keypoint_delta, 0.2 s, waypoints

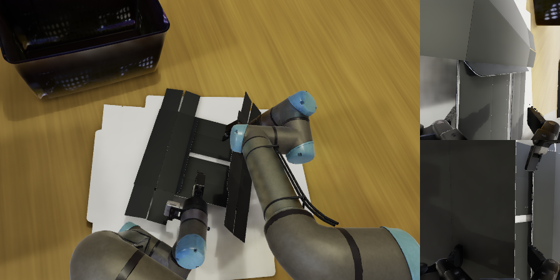R 244 995 491, -46 89 -2, -86 -44 25, 85. L 131 1044 362, 12 57 81, 8 -82 57, 85. Camera 1114, 15 88 45, 99 -16 0

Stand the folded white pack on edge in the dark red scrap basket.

R492508500500499500500500500 L500500500499504497500496502
